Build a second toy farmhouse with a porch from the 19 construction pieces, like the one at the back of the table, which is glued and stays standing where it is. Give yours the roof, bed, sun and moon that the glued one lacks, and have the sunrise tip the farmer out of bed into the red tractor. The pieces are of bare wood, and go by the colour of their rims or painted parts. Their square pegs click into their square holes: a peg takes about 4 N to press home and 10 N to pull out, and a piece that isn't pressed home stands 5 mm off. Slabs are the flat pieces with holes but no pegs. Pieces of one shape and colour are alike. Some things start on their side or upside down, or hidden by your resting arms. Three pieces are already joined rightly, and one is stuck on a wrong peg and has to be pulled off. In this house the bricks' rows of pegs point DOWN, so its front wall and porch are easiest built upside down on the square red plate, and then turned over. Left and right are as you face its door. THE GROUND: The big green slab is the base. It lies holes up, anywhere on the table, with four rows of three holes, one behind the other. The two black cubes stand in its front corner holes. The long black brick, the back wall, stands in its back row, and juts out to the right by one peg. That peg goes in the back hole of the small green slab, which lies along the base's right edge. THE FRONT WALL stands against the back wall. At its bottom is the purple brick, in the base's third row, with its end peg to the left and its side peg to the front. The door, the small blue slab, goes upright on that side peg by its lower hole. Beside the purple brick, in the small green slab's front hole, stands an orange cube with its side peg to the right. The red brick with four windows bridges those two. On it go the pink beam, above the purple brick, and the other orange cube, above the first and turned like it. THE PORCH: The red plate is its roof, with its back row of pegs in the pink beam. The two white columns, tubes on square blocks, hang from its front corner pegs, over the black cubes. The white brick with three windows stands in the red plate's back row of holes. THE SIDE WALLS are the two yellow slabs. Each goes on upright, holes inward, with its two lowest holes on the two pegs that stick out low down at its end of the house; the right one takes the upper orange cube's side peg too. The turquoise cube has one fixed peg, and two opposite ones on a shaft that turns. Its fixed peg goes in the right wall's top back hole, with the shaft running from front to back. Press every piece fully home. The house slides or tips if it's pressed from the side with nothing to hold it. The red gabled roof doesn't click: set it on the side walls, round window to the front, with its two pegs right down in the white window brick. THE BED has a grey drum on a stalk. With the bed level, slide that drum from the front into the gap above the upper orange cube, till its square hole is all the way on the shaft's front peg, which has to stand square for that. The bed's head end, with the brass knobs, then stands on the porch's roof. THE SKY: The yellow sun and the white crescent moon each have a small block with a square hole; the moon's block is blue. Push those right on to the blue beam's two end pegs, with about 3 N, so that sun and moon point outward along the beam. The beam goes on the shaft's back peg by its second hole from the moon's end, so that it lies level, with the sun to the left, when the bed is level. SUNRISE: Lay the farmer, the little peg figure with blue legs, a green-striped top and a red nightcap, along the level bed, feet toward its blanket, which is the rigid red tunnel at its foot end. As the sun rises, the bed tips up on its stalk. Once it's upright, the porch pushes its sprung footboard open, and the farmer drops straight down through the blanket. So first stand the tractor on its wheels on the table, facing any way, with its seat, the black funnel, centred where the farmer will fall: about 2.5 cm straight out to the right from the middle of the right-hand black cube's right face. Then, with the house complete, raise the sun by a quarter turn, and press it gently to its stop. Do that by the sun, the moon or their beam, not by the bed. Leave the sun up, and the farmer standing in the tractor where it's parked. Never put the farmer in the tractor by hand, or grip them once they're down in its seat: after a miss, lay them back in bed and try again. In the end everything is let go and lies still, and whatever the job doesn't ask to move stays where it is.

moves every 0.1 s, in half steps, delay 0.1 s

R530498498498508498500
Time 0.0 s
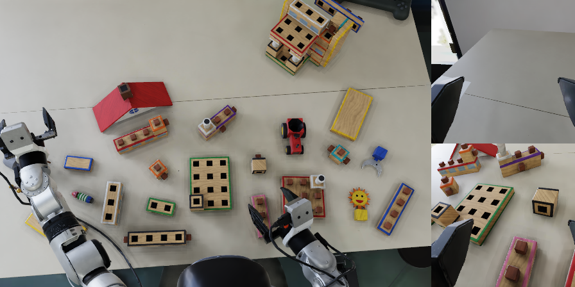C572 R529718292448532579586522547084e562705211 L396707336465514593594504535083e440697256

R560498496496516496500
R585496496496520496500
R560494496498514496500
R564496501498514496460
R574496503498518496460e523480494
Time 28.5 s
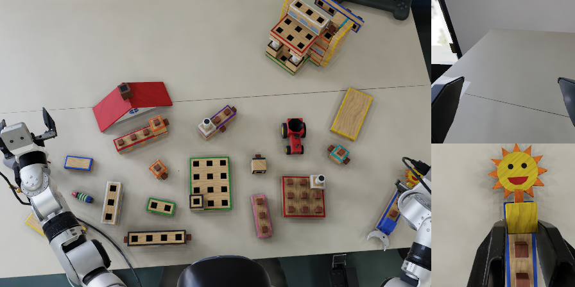C572 R612729296530586541579502439024e584688239 L396707336465514593594505535083e440697256

R498504498
R494504498
R498502500
R504502502
R506502496
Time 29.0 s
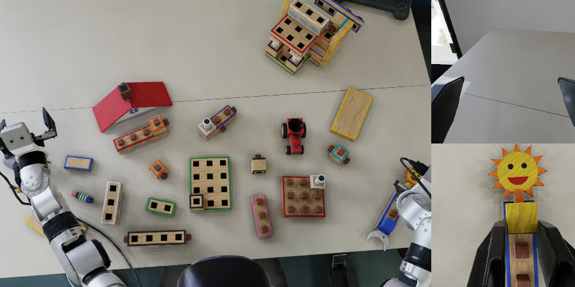C572 R612729296531586541579501439024e584688239 L396707336465514593594505535083e440697256

R507502490
R501500490
R495496492
R496498502
R501500508e495508512
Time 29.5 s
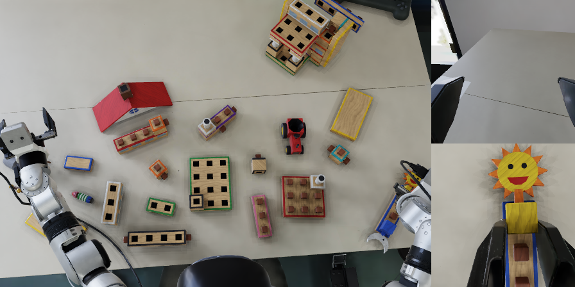C572 R611730295530586541579502439024e584689238 L396707336465514593594505535083e440697256

R504506506498502500490e495508514
R502512498
R499518492496502502490
R497522490494500504490
R497526486492500503490
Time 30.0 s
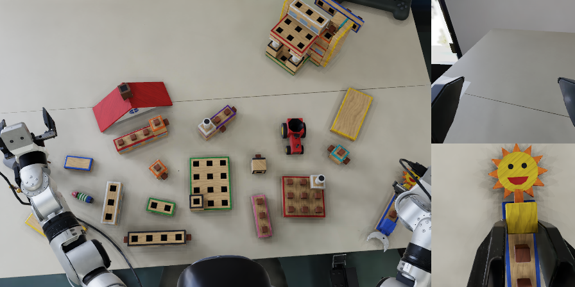C572 R611731296530586541579502438024e584690239 L396707336465514593594505535083e440697256

R495532484490500505490
R493532481492500505490
R493532479490502505490
R491530479492502505490
R491530481492502505490
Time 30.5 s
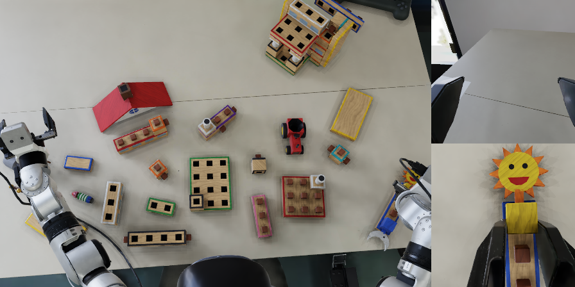C572 R612731297530586541579502439024e584690240 L396707336465514593594505535083e440697256

R497514492496502504490
R502498502502502500490
hold
R500506498
R500506498
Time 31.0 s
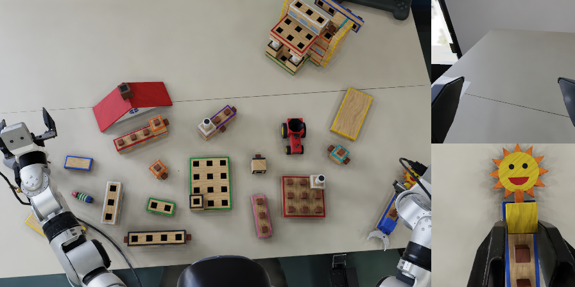C572 R612731297531586541579501439024e584690240 L396707336465514593594505535083e440697256

R500506496
R500506496
R498506496
R498506496
R498506496
R498506496
R498506496
R498506496
R498506496
R498506496
R500504498
R500502500
R500502498500500500514
R498502498500500500514
R498500498500500500510
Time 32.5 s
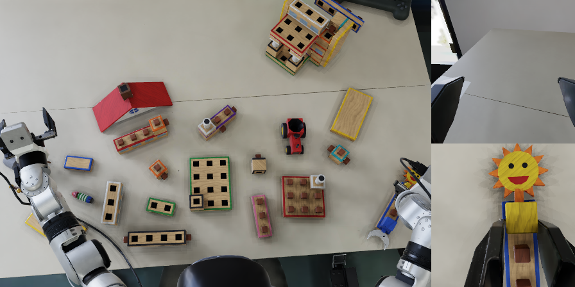C572 R612732296531586541578502438031e583690240 L396707336465514593594505535083e440697256

R502492504
R502492504
R502494504
R502494504
R502494504
R500496502
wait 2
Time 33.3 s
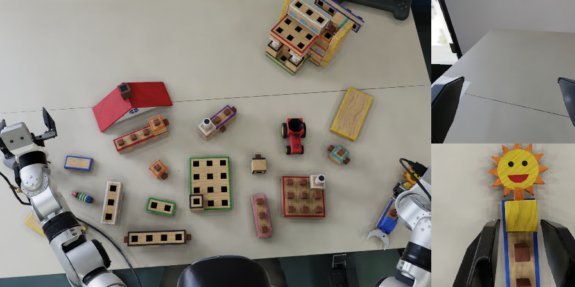C572 R612731297531586542579502438036e583690240 L396707336465514593594505535083e440697256

hold
hold
R493486491
R487468481
R482454477
R480452476
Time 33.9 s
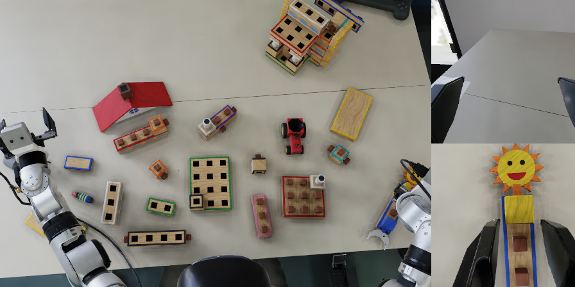C572 R611728295531586541578501438036e584690238 L396707336465514593594505535083e440697256

R485466489
R490484495
R498496500
hold
hold
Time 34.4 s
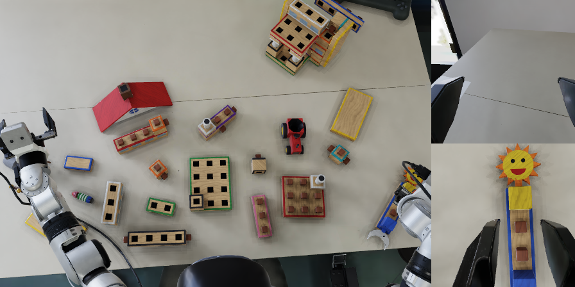C572 R609723293530585542579502439036e584689236 L396707336465514593594505535083e440697255

hold
L518502475
L536504452
L551492440
L537474463508500499500
L537476461504510502468
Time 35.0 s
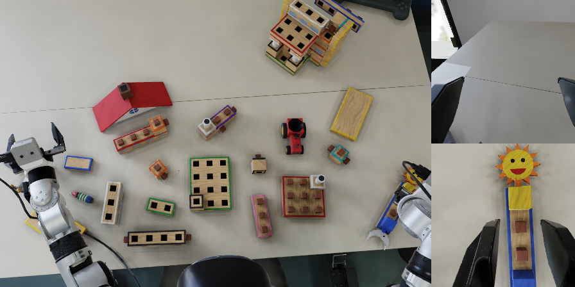C572 R609723293530585542579502438036e584689236 L401710328464516592593506535083e441704246

L542490451498520504468
L535496458496518502481
L530490468496524504500
L528492468492532505500
L531498458487538507500
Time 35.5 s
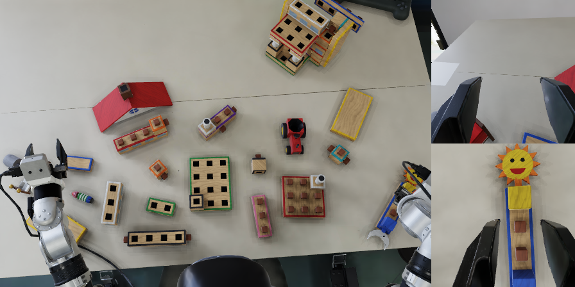C572 R609723293530585542579502438036e584689236 L409710320477518596597510521052e441706235

L535498458487540507500
L535498458487540507500
L535498456487540507500
L537498457487540507500
L535496454489540507500
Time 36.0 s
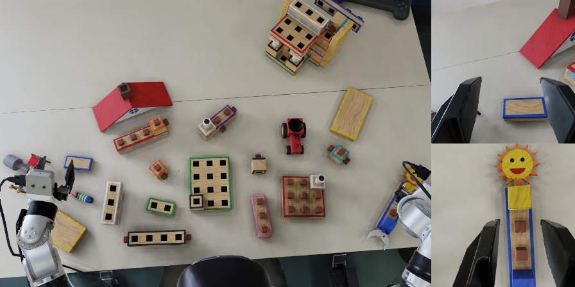C572 R609723293530585542579502438036e584689236 L418711311507530595598516488052e436701226

L535498454489540507500
L535498454489540507500
L533500454487540507500
L533502454487540507500
L531502454487538507500
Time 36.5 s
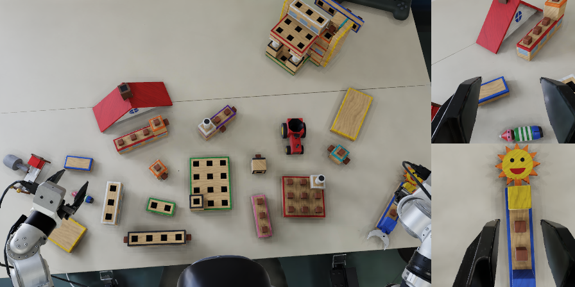C572 R609723293530585542579502438036e584689236 L428712301535541584587518454052e432696221

L529506454485538507500
L529508454483538507500
L529510454483538509500
L529512454485538509500
L531514456485538509500
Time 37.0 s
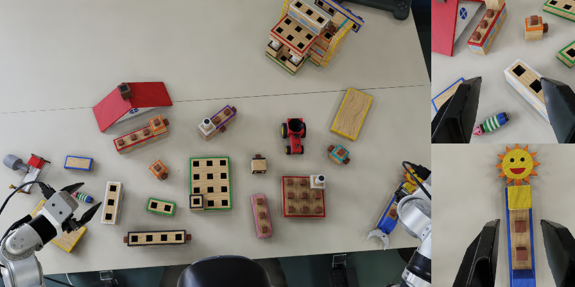C572 R609723293530586542579502438036e584689236 L438714291559553561564516425052e429691220

L531514456483538509500
L529514458483538509500
L529512460483538509500
L531512462485540509500e485466511
L531512462485540511500e485460515
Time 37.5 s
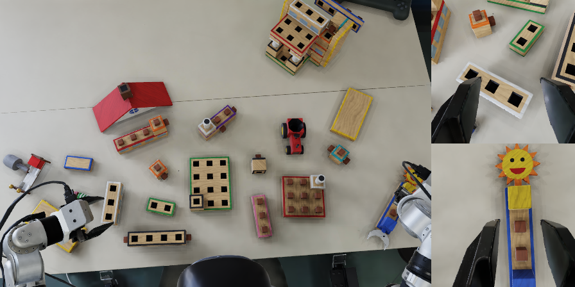C572 R609723293530586542579502438036e584689236 L446717283570564533536509407052e427687222

L535510464485540507500
L537512465484538505500
L535512466484538505500
L533518466488526505500e493470512
L528520472494512504500e492466497
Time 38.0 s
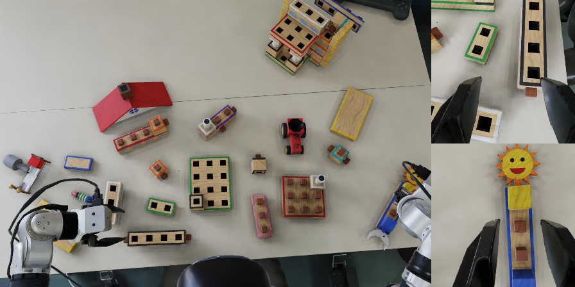C572 R609723293530586542579502438036e584689236 L454720275571570504506500400052e425682226

L528514478
L527508488
L519504493
L512504495
L508504497
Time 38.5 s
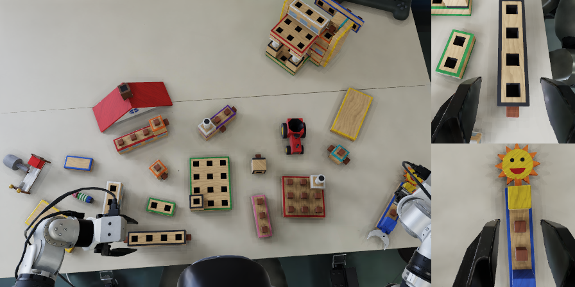C572 R609723293530586542579502438036e584689236 L460723271572570501503499400052e425678225

L506504496500498502500e498488500
L506504496e498488500
L508506495
L506502498
hold
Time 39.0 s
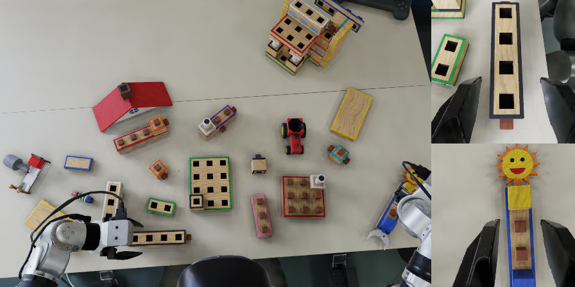C572 R609723293530586542579502438036e584689236 L463724270571570501502499400052e424677225

L496500502
L496500502
L496500502
L496498504
L496496504
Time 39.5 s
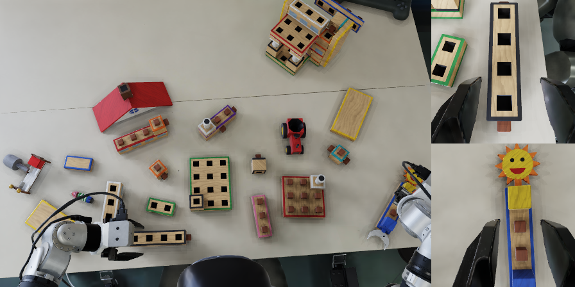C572 R609723293530586542579502438036e584689236 L463724269571570501503498400052e424677224

L498498504
hold
hold
hold
hold
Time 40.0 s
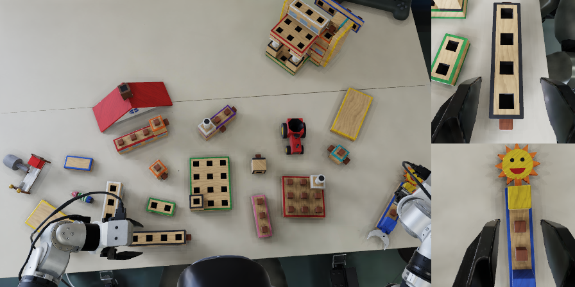C572 R609723293530586542579502438036e584689236 L462724270571570502504499400052e425677225

hold
L514510503
L526520506500502498500
L524520504
L522522498
L521522493
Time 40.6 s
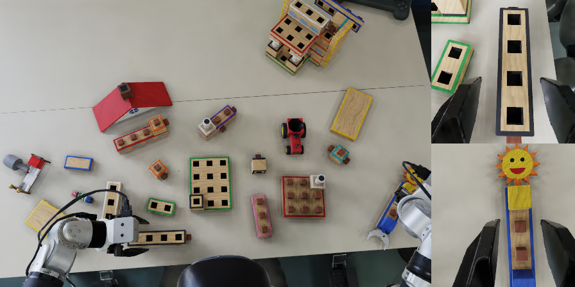C572 R609723293530586542579502438036e584689236 L466726271573569502505499400052e425680226

L520522495
L516518495
L514516497
L514514495
L512510497
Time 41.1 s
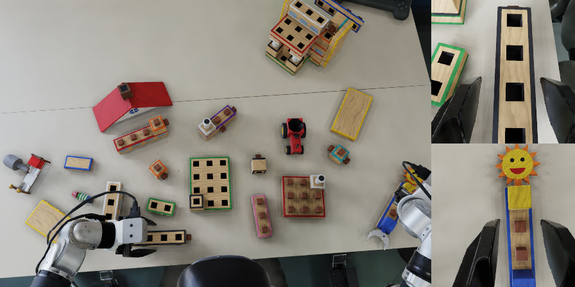C572 R609723293530586542579502438036e584689236 L469730271572569502505498400052e426683227

L512510497
L512510497
L510508497
L506504496502504502465
L504500498502504502465
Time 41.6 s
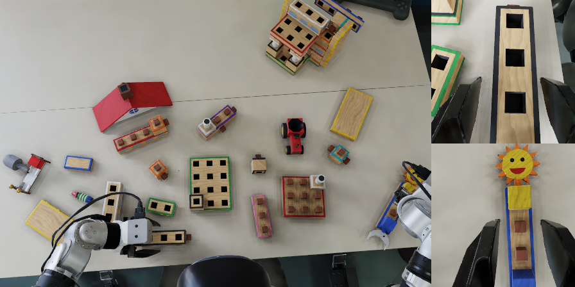C572 R609723293530586542579502438036e584689236 L471732271572569502505498400045e426685227

L504500498502504502479
L504500498502502500487
L504500496502502500487
L504500498502502500487
L502500498
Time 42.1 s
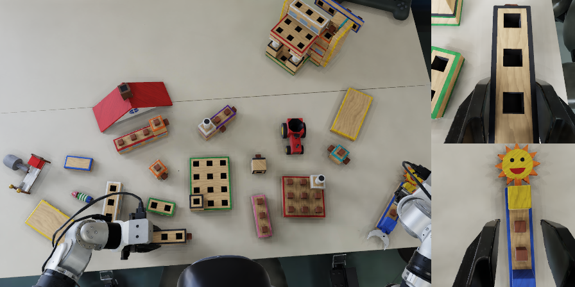C572 R609723293530586542579502438036e584689236 L471732271572569502504499400031e426684227

hold
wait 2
L500474498
L500448498
L504408506
L509384517
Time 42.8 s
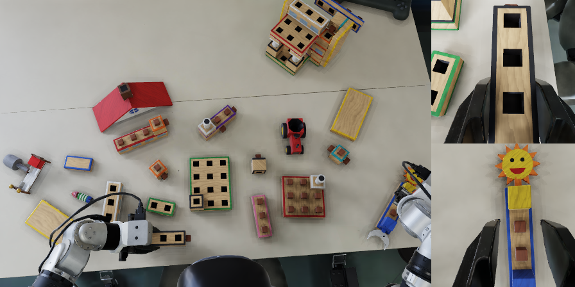C572 R609723293530586542579502438036e584689236 L471725271571571501503499400031e425679228

L514374525
L516372531
L517376541
L519380546
L522396560496496496490
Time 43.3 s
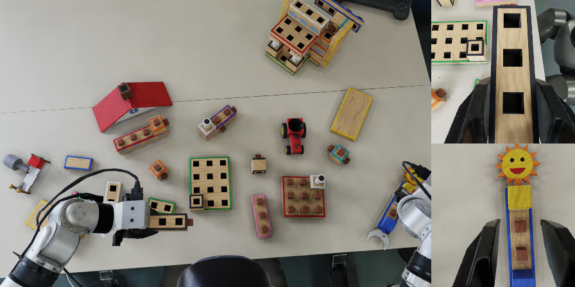C572 R609723293530586542579502438036e584689236 L474700277570571502499503400031e424667234

L521420568486492495490
L519464574482490499490
L512498579480486505490
L510508577488488503490
L514518577496490502490
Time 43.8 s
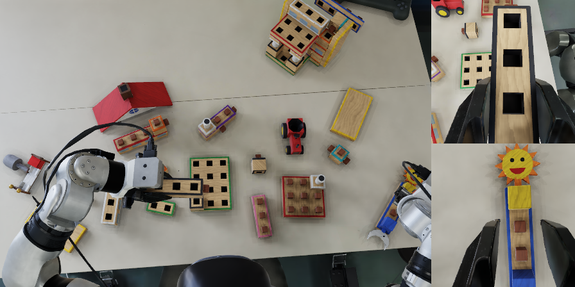C572 R609723293530586542579502438036e584689236 L483686293572569498497500400031e429669255

L517534573498490502490e529504546
L523540570500494502490e529504542
L522546562502494500490
L522558554
L520558550504496500490
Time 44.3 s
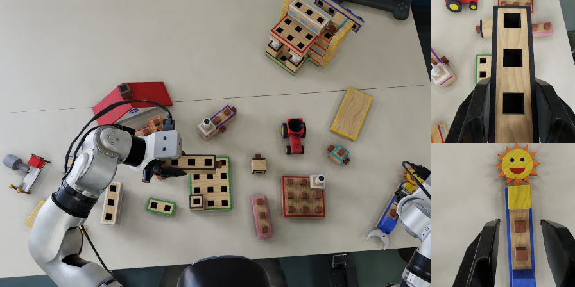C572 R609723293530586542579502438036e584689236 L488695304572569497499497400031e436672265

L521560544
L519564540504496500490
L516560533
L508538529506496500490
L506530523506496500490
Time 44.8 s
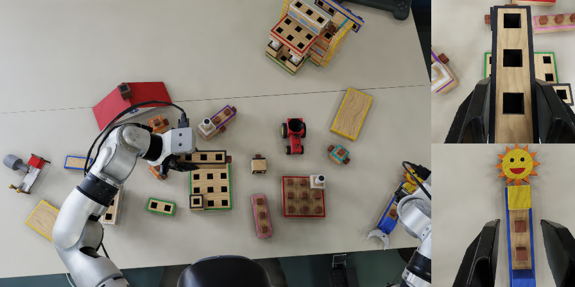C572 R609723293530586542579502438036e584689236 L493711311572569498501496400031e442680269

L507526519
L509526517
L507520517
L505516514
L503512514
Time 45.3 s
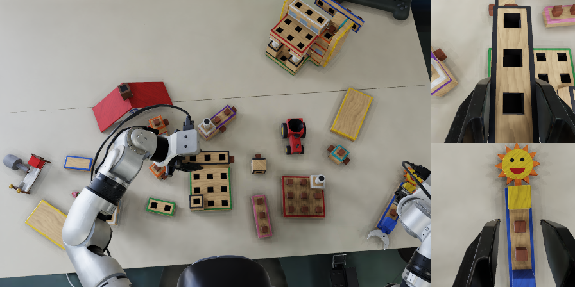C572 R609723293530586542579502438036e584689236 L495718312572569499502497400031e444683269

L503508512
L503508512
L503508512
L503508512
L501500510
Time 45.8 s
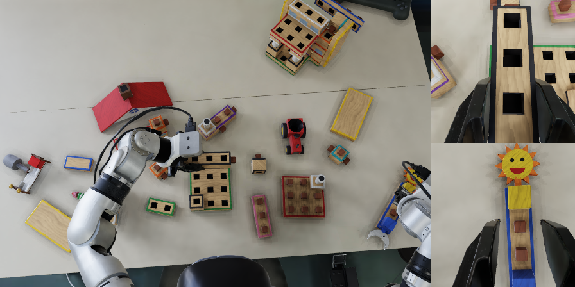C572 R609723293530586542579502438036e584689236 L496722313572569499502497400031e446685270

L499496510
L499492510
L499492510
L501492508
L501492508
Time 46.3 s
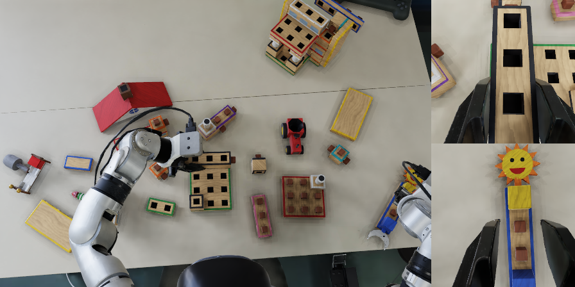C572 R609723293530586542579502438036e584689236 L496722313572569500502497400031e446685270

L501492508
L500492506
L502494504
L502496502
hold
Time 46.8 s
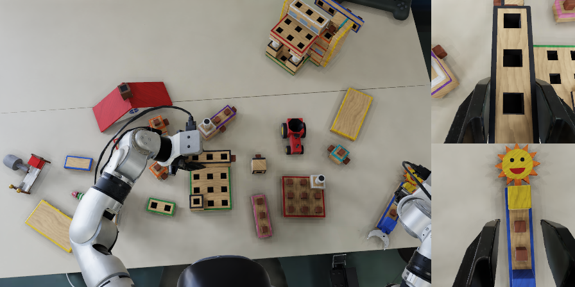C572 R609723293530586542579502438036e584689236 L496722314572569501503498400031e447685270

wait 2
L516504503
L530508504
L524508504
L516512503
L518510503
L524510502500498502490
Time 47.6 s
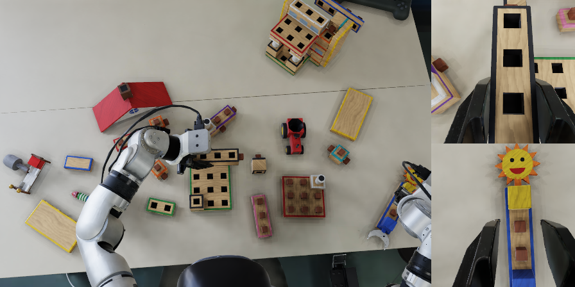C572 R609723293530586542579502438036e584689236 L501722315573569501502499400031e449686272

L514510501
L506512498
L504512496
L502516496
L500520496
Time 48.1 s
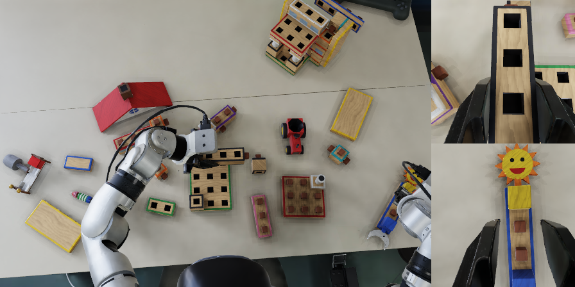C572 R609723293530586542579502438036e584689236 L504723316572569502504500400031e451686272

L496520496
L498518496
L498516496
L498516496
L498514496
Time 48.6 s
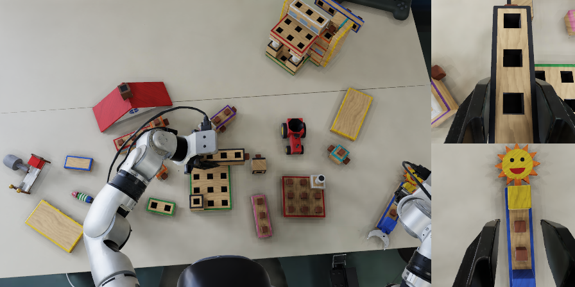C572 R609723293530586542579502438036e584689236 L504725316572569503504500400031e452687272

L498512494
L498510494
L498508494
L498508494
L498506496
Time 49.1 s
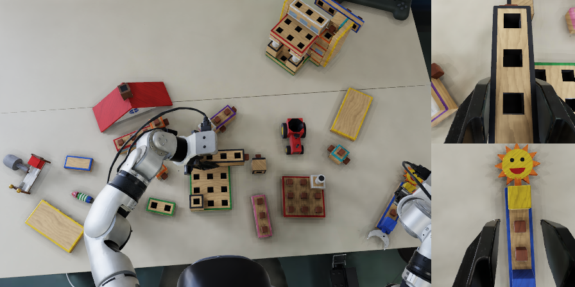C572 R609723293530586542579502438036e584689236 L504726316572569502504499400031e452687272

L500504498
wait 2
L500502498
L500504498502500498490
L500506498
L500504500
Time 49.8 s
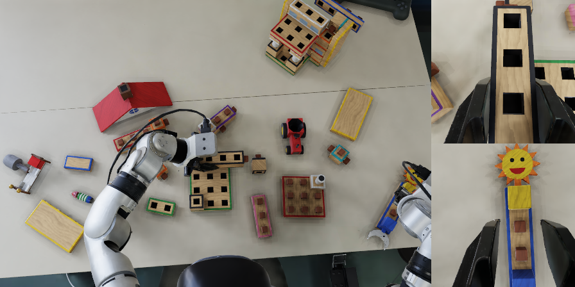C572 R609723293530586542579502438036e584689236 L503728315572569502504499400031e452688272

L500504500
hold
L496504502
L494502504
L498502502
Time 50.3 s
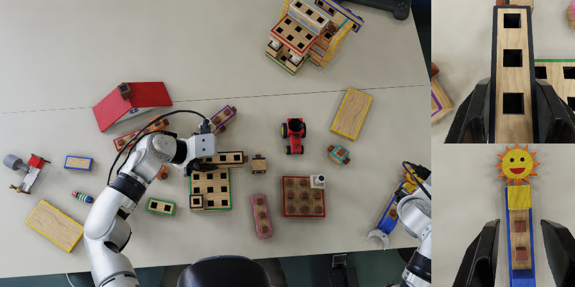C572 R609723293530586542579502438036e584689236 L503728315573569503503500400031e452688271

L504502502
L506502496
L505502490
L497502492
L490500493
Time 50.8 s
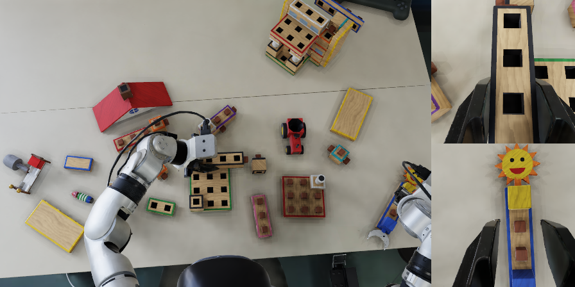C572 R609723293530586542579502438036e584689236 L503729314572569503504501400031e452689271

L496502500
L502504504
L502510504498500502490
L500516500
L498522498496498504490
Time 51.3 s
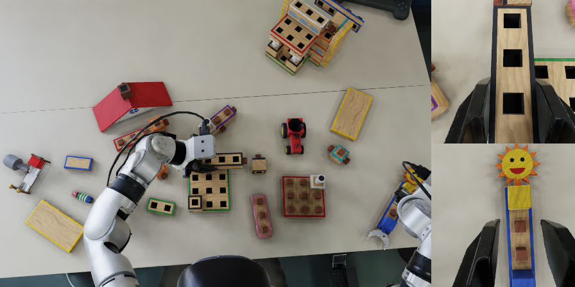C572 R609723293530586542579502438036e584689236 L503729315573569502503500400031e451689271

L494528496496496506490
L492534493493496508490
L493536491493496508490
L481556485489494513490
L474570478485492517490
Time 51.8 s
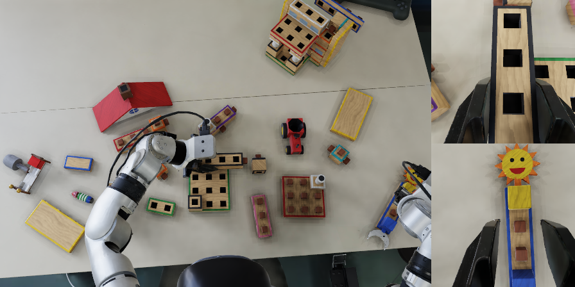C572 R609723293530586542579502438036e584689236 L503730315573569502502500400031e452689271

L476566478485492515490
L478560478485494515490
L476560478485492515490
L491526491493494508490
L508492505502498500490
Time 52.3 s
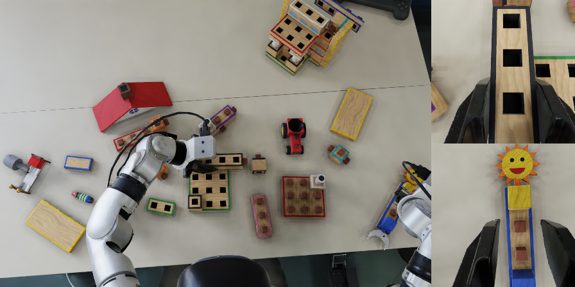C572 R609723293530586542579502438036e584689236 L503730315573569501501501400031e452689271

L508494503
L504500502
hold
hold
hold
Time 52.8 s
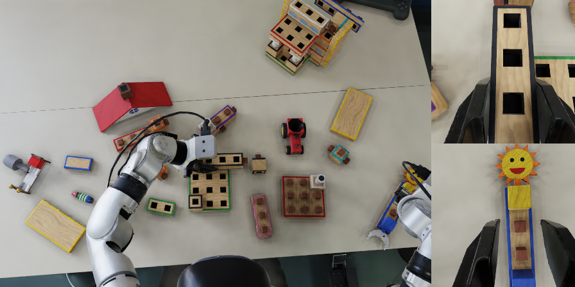C572 R609723293530586542579502438036e584689236 L503730315572569502503500400031e452689271

hold
hold
hold
hold
hold
L500500500
